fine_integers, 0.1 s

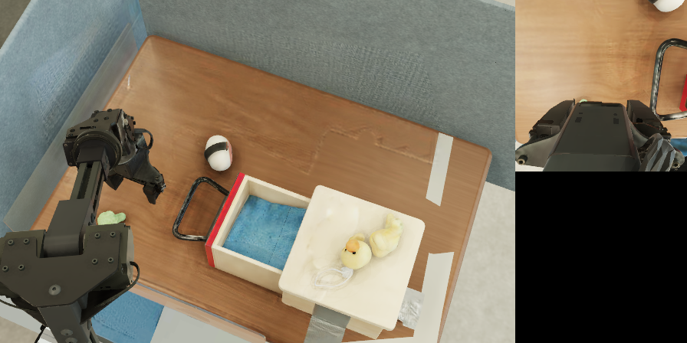R 263 158 75, -5 -4 -100, 6 -100 3, 50. Camera 7 -155 871, 40 20 -90, 45 -89 0
26263,15818,7533,31034,948,-798,5035

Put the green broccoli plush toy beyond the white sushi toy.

24278,17213,7072,31249,-277,-398,5115
